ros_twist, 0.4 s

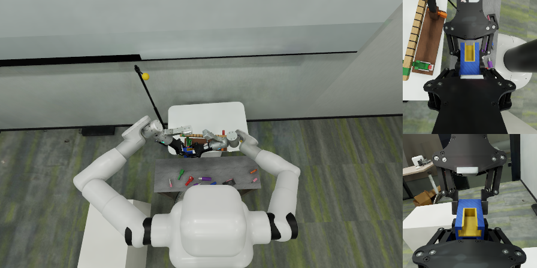R 375 93 277, -16 96 -22, 97 11 -23, 30. L 380 116 305, -14 -49 -86, -97 -11 22, 30. Camera 37 14 1368, 38 0 -93, -4 -100 -2

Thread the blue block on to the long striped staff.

right_twist: {linear: {x: -0.001, y: 0.000, z: -0.001}, angular: {x: 0.00, y: 0.00, z: 0.00}}
right_gripper: {position: 0.044}
left_twist: {linear: {x: -0.003, y: 0.000, z: -0.003}, angular: {x: 0.00, y: 0.01, z: 0.00}}
left_gripper: {position: 0.000}
